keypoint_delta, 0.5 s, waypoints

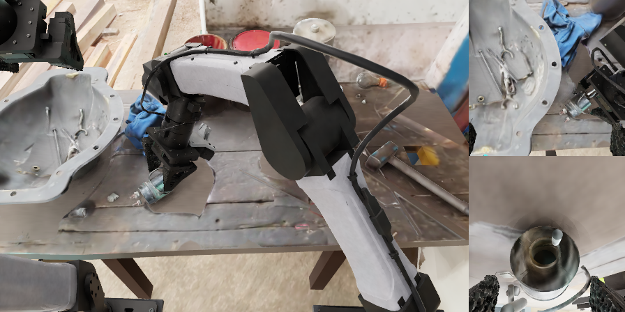R -157 519 364, -38 87 -32, 61 -3 -79, 65. L -267 249 369, 3 88 47, 100 -3 -2, 94. Camera 567, -1 78 63, 100 1 0

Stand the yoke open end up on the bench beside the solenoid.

R534428486528519580581540549 L500500500
